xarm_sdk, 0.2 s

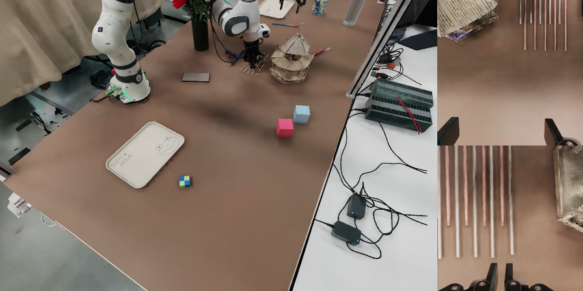R 469 -100 65, 12 12 -99, 99 1 12, 13. L 511 245 217, 0 -17 -99, -100 -1 1, 89. Camera 857 -1141 858, -30 50 -81, 87 49 -2
right.set_servo_cartesian([468.6, -100.4, 64.8, 173.0, -6.7, 91.6])
right.set_gripper_position(121)
left.set_servo_cartesian([511.2, 245.0, 217.5, 179.7, -9.7, -89.2])
left.set_gripper_position(847)

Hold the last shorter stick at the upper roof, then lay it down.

right.set_servo_cartesian([438.5, -171.8, 119.5, 173.8, -6.1, 91.5])
right.set_gripper_position(126)
left.set_gripper_position(850)
